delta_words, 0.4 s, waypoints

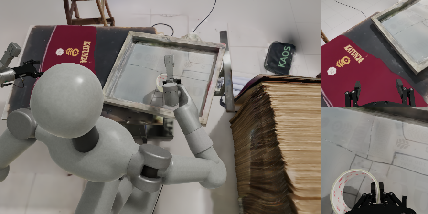R 58 1071 607, 6 73 68, 99 -14 7, 7. L -541 952 605, 56 58 60, 72 1 -69, 71. Camera 1227, 0 92 39, 100 0 0

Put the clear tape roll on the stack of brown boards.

R right 123 up 35 near 91 tipaway 1 cw 14 tipleft 1 close 7
